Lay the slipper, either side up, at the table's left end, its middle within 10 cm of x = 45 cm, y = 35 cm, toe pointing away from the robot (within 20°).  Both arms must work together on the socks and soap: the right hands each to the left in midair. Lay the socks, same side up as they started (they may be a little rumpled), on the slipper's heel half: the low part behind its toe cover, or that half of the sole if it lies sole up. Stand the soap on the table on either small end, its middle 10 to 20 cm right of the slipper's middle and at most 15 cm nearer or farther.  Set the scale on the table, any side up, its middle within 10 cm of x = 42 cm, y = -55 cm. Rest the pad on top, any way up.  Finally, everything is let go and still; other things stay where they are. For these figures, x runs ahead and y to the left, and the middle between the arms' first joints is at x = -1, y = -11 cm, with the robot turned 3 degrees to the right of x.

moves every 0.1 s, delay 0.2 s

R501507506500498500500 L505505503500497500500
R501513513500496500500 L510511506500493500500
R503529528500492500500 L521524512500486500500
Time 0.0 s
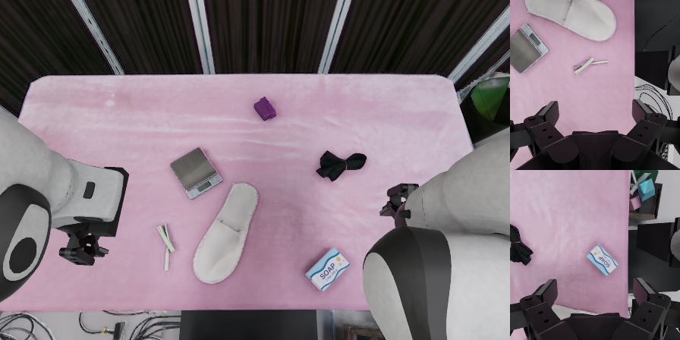C568 R556642275499600500496499400085e553558157 L435644281501600498496498400085e428558164

R505544541499488500500 L532537518500479500500
R506560552498485499500 L544554524499472500500
R507570559497483499500 L552565529498466500500
R507567557496484498500 L557572533497463500500
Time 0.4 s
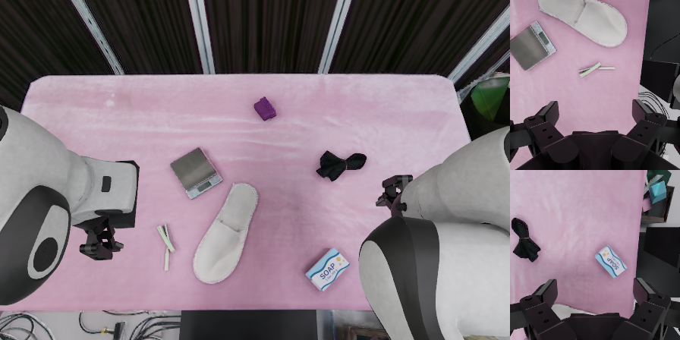C568 R557646282499600503504503400085e553555164 L440648284501600501510501400085e430556168

R507559553496486498500 L558575535496461499500
R506543543496489498500 L559576537496460499500
R505530533498492498500 L559574539497459498500
R504516521499494498500 L560572542497459498500
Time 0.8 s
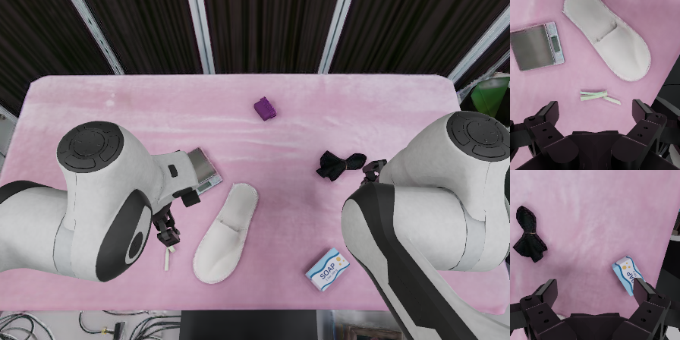C568 R559664296498600501518502402085e555550186 L457666292499600503545503411085e434552186

R503507512500496499500 L559572543497460499500
R502502506 L555571541497464498500
R502501504 L552571539497469498500
R501502503 L543566532497477498500
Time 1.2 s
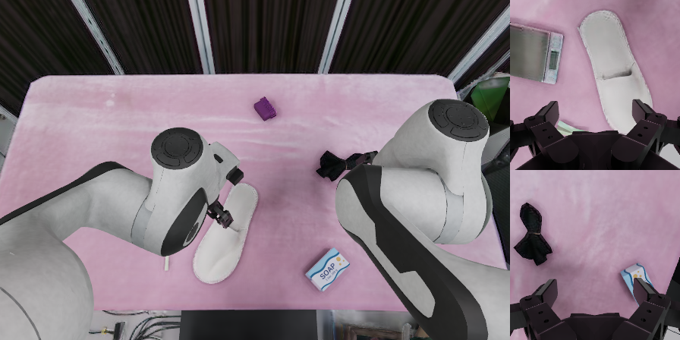C568 R559669302499600500523500403085e555550197 L474686302498600503578503437085e438552214

R501503502 L536561526498483499500
R501503502 L526547519498489499500
R501503502 L518535515499493500500
R501503502 L510520511500496500500
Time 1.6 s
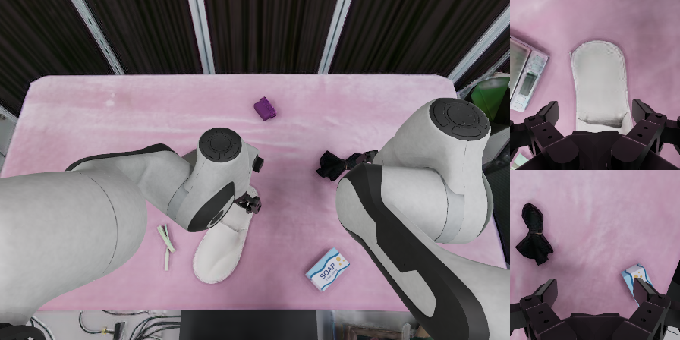C568 R559669302499600500524500403085e556550198 L487705310500600500591500459085e440561239

R501503502 L505510508
R501503501 L502505505
R501502501 L501503504
L501504503
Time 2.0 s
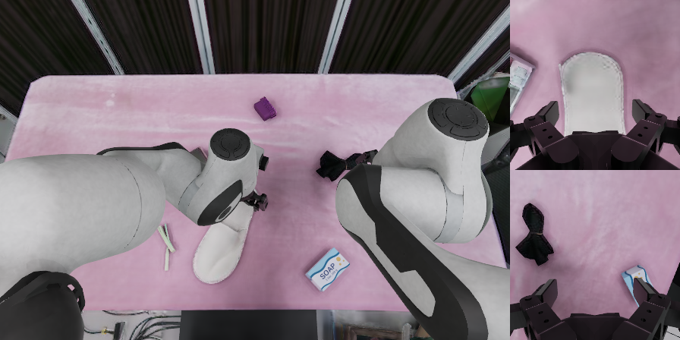C568 R560670302499600500525500403085e556550198 L489709312501600499592499461085e442565246

L501504502
L502504501
L502504500
L501503501
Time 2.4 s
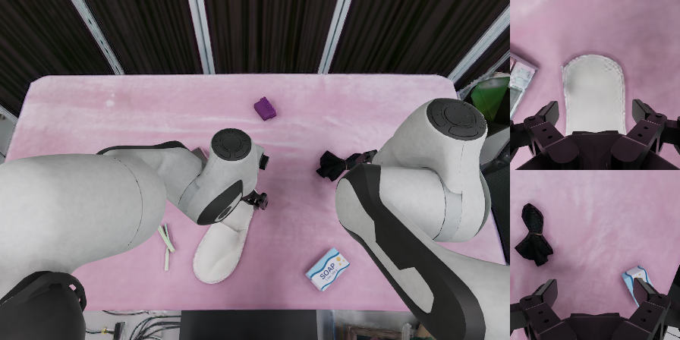C568 R560670303499600500524500403085e556550199 L489709313500600500592500462085e442565246

L500502501
hold
hold
hold
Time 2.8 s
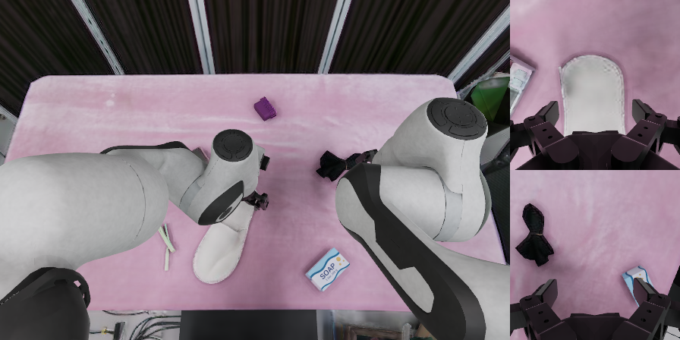C568 R560670303500600500524500403085e556550199 L490710313500600500593500462085e442566246

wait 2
L499505499
L499512500
L499515500
L499517499500499500500
L500515499
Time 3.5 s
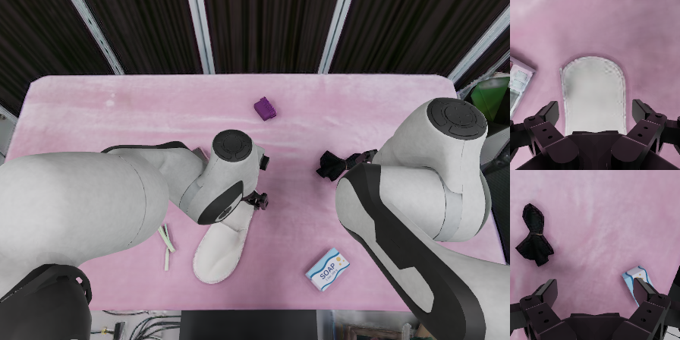C568 R560670303500600500524500403085e556550199 L489711313500600500592500462085e442566247

L501511500
L501506501
L502502501
hold
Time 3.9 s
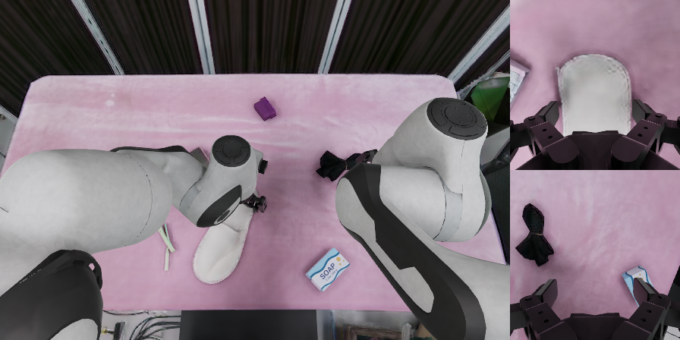C568 R560670303500600500524500403085e556550199 L489716313500600500593500462085e443568250

hold
hold
hold
hold
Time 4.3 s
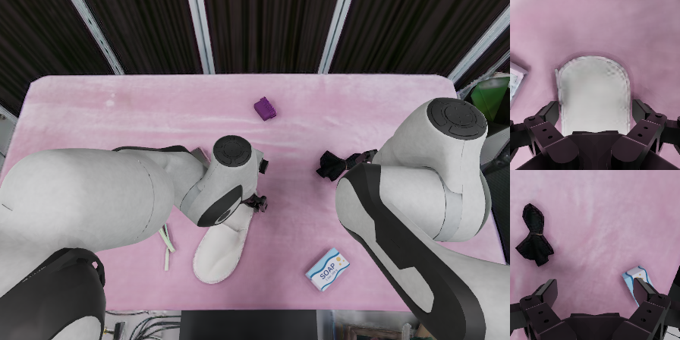C568 R560670303500600500524500403085e556550199 L489716313500600500593500462085e443569250

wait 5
L499502500
L499505500
L500505500
L500505500
L501503500
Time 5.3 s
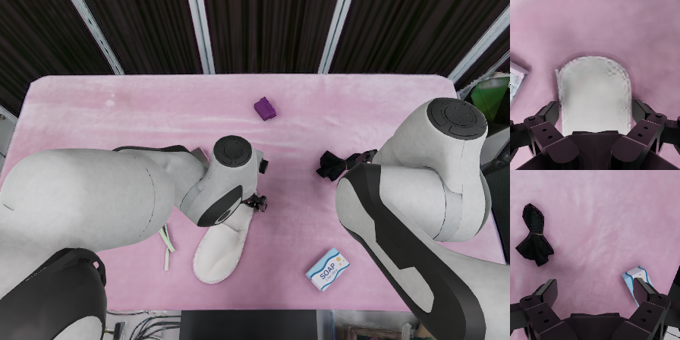C568 R560670303500600500524500403085e556550199 L489716313500600500593500462085e444569250

L501502500
hold
hold
hold
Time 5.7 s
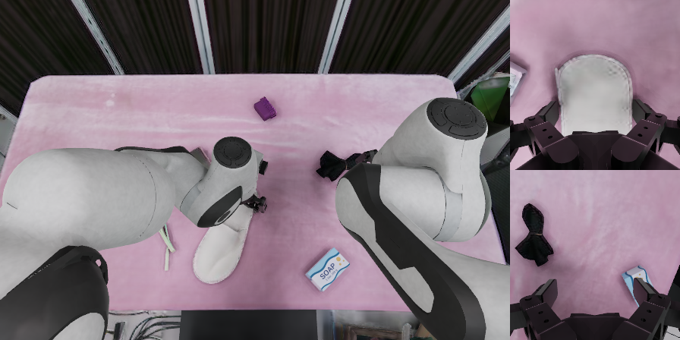C568 R560670303499600500524500403085e556550199 L489717313500600500593500462085e444569251

R501504507 L501501501500500500488
R502509514 L500501501500500500488
R504521530 L500500501500500500489
R506532547 L501502500
R508546566 L500502499
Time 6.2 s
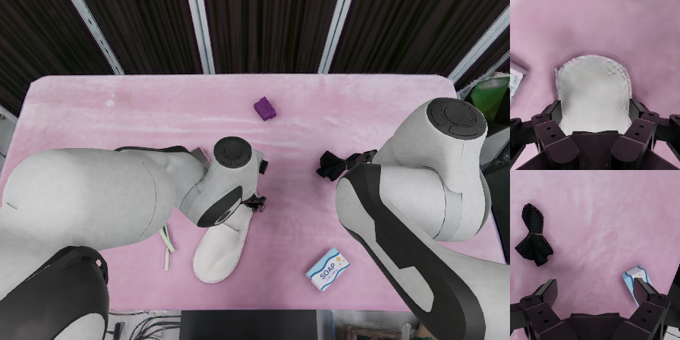C568 R560670303500600500524500403085e556550201 L489717313500600500593500463075e444569251

R510557579
R510565582 L500491499
R508569580 L500481499
R505565568 L492461498
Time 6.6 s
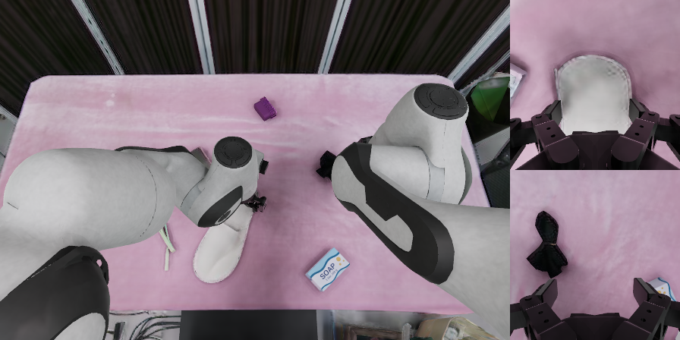C568 R563679317501600500525500403085e556554216 L489717313500600500593500463075e444569250

R502558556 L483441496
R499543542 L458438491499512501500
R497530532 L435442485499524501500
R496515523502501502500 L418459478499537501500
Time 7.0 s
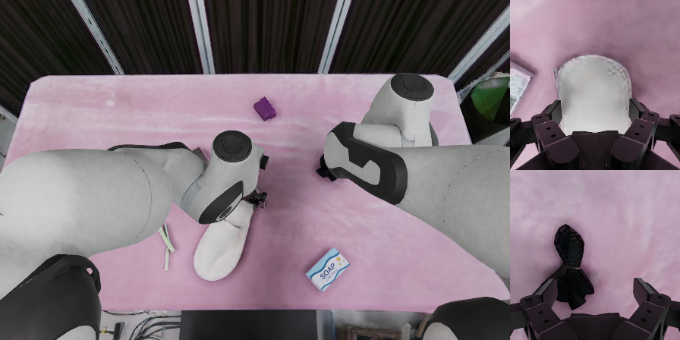C568 R566699334502600498525497403085e556565240 L488709316501600501592500461075e441565246

R495506517503501502500 L412476472498544501500
R495502513503501502500 L414488469498548501500
R494501510502501502500 L421492470499550501500
R494502509502501502500 L427493473500551500500
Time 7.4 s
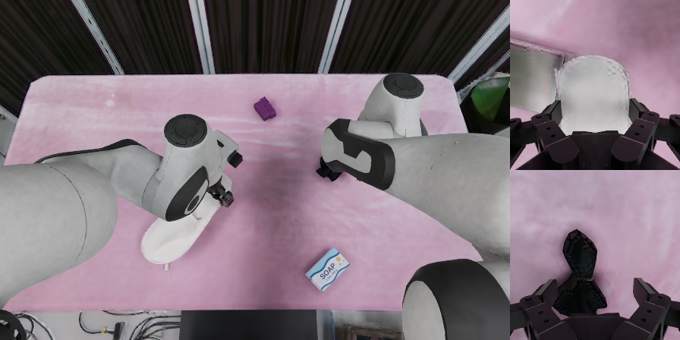C568 R566703337502600497525497403085e557569245 L468700315500600501573501431075e435559236

R494503508502501502500 L429492475500551500500
R494503507502501502500 L429491476500551500500
R495504506 L427490477500551500500
R497504504 L426490477501551500500
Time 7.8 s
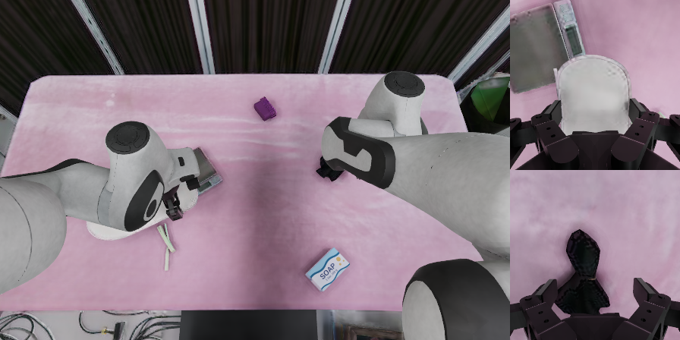C568 R566702338501600498525498403085e556569245 L445701311500600499527500404075e430556231

R499503503 L427490477501551499500
R500502501 L428491477501551499500
L429491477501551500500
L430492478501551500500
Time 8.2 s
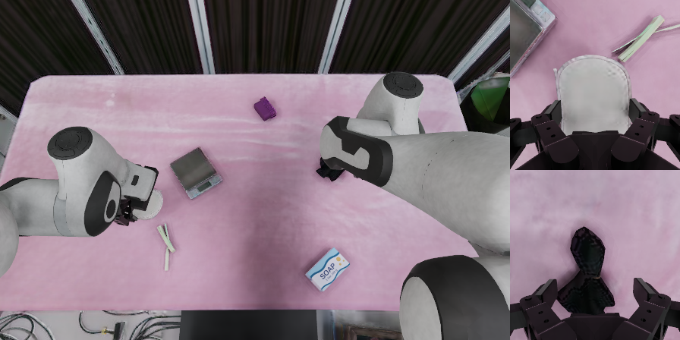C568 R565703339500600499524499403085e556570246 L422701308500600499474499403075e425555228

L431492479501551500500
L433493480501550499500
L434494482500550499500
L441504486500545499500
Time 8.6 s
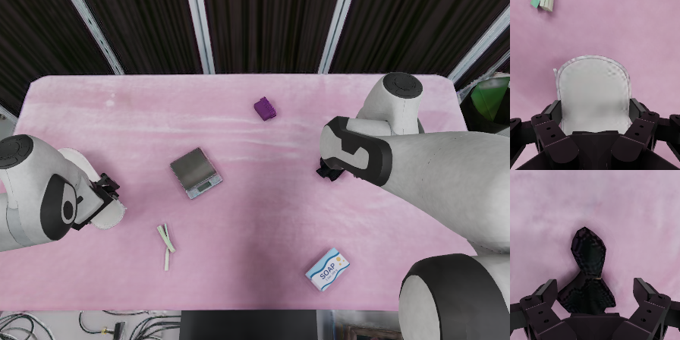C568 R565704340500600500524500403085e556570247 L400700304499600500428499430075e420555226

L448514489500539499500
L462527493500530498500
L471536496499524498500
L481535498499517499500
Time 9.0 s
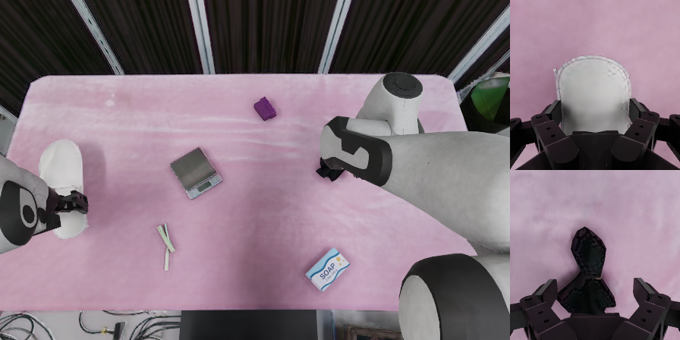C568 R565704340500600500524500403085e556570247 L379702299499600501404499472075e414556227

L487529500499513499500
L491519501500509499500
L493510500500506499500
L494502499501504499500e489502497
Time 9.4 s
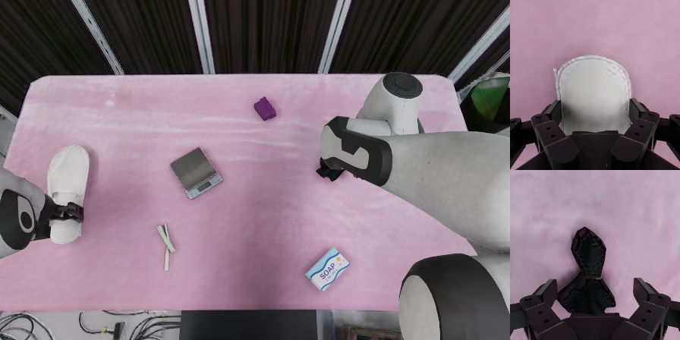C568 R565704340500600500524500403085e556570247 L375711298499600500401499484075e408560233

L494498498501503500500e491500493
L496497498
L497497498
L500498499
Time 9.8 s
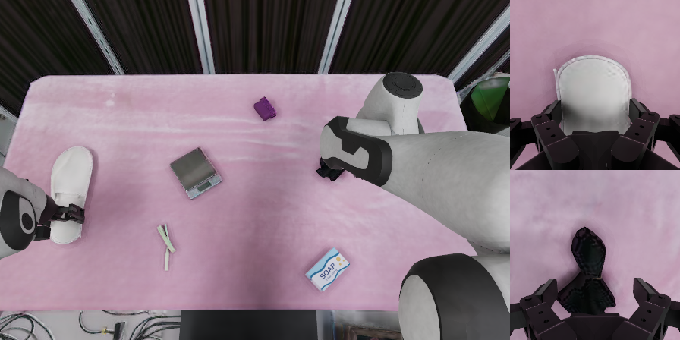C568 R565704340500600500524500403085e556570247 L374713299499600500401499488075e405562234

L501498499
L501498499
L500498498
L500499498
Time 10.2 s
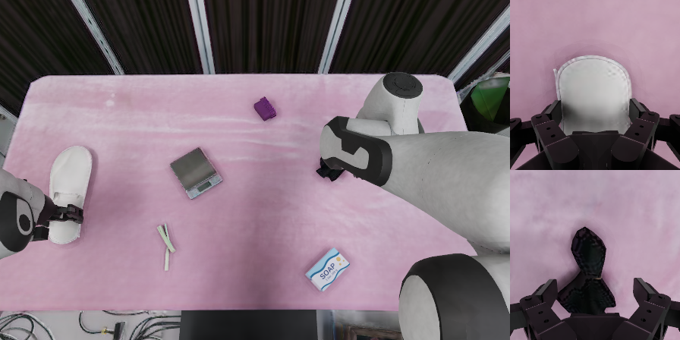C568 R565704340500600500524500403085e556570247 L373713299500600500401500488075e404562234

L500499498
L501499498
L501499498
L501499498
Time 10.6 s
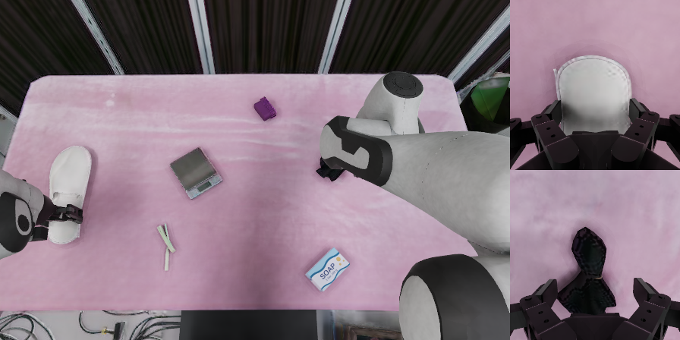C568 R565703340500600500524500403085e556570246 L373713299500600501401500488075e404562233

L501499498
R501506502500501500480 L501504498
R502513505500501500480 L501510498
R502521506500501500482 L501512499
R502528508 L500513500
R502531508 L499512500
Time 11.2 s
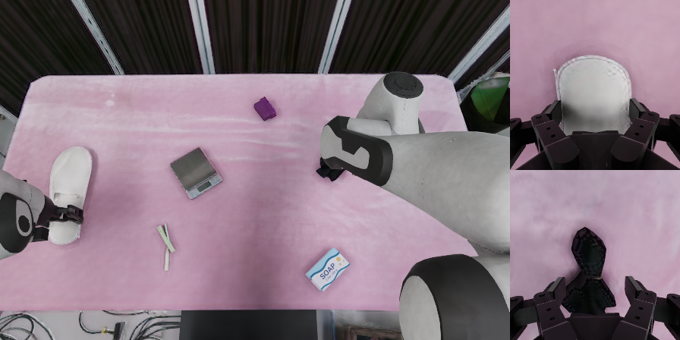C568 R565704340500600500524500403066e556570247 L373713298500600500401500488075e403562233

R501530509 L498509501
R501524509 L498506501500500500510e490505502
R500519510 L497505502500500500510e491504500
R500513511 L497504502500500500510
